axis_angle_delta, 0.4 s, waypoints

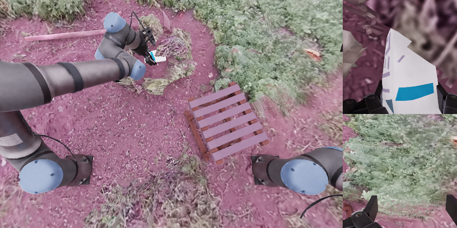R 375 -539 411, 46 0 -89, -2 -100 -1, 88. L 612 109 48, 14 -38 -91, -93 -37 1, 65. Camera 86 -6 760, 26 1 -97, 0 -100 -1

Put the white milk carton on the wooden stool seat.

left position: -2.1 3.7 8.9; rotation: 0.93 0.32 -0.18 17.9; gripper: 2.4
